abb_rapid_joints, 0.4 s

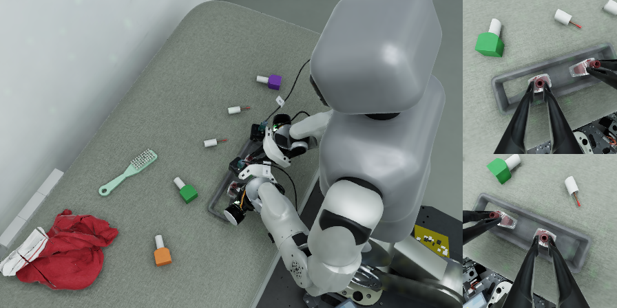R joints -10 -16 43 -1 16 -22 35, 245 -46 45, 65 27 -71, 37 -93 -1, 11. L joints -11 13 -43 3 -17 19 32, 250 39 43, 66 -28 -70, -38 -93 2, 11. Camera 31 538 1131, 21 -46 -86, -91 -42 0
T_ROB_R: MoveAbsJ [-9.5,-16.2,43.0,-1.0,16.1,-21.6,34.9], vmax, fine, tool0;
T_ROB_R: g_MoveTo 11.2;
T_ROB_L: MoveAbsJ [-11.2,12.9,-42.5,3.2,-16.9,19.1,32.2], vmax, fine, tool0;
T_ROB_L: g_MoveTo 11.1;

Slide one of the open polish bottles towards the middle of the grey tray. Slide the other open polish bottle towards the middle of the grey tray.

T_ROB_R: MoveAbsJ [-9.5,-16.1,43.0,-0.9,16.1,-21.6,34.8], vmax, fine, tool0;
T_ROB_R: g_MoveTo 26.1;
T_ROB_L: MoveAbsJ [-11.2,12.9,-42.5,3.3,-16.9,19.1,32.2], vmax, fine, tool0;
T_ROB_L: g_MoveTo 25.8;
